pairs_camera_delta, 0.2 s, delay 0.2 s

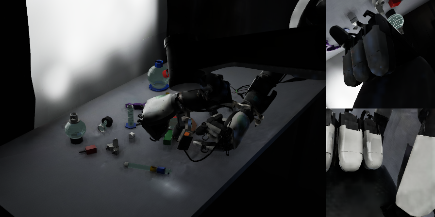R 103 83 1229, -63 57 52, 18 -54 82, 32, tips 43 102 69, 46 45 74, 27 74 5, 40 74 -9, 51 73 -27. L 8 69 1205, 9 19 98, -99 -3 10, 34, tips 35 -103 70, 35 -43 71, 12 -75 5, 24 -76 -10, 38 -77 -26. Camera 737, 0 -86 -51

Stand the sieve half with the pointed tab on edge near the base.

R: position x=+0 y=+0 z=+0 rotation rx=+0.0 ry=-0.1 rz=+0.0 grip=+6 thumb thumb_x=+0 thumb_y=-1 thumb_z=+0 index index_x=+0 index_y=+1 index_z=+0 | L: position x=-4 y=-1 z=-4 rotation rx=-1.5 ry=+0.3 rz=+1.2 grip=+6 thumb thumb_x=+0 thumb_y=+0 thumb_z=+0 index index_x=+0 index_y=+0 index_z=+0
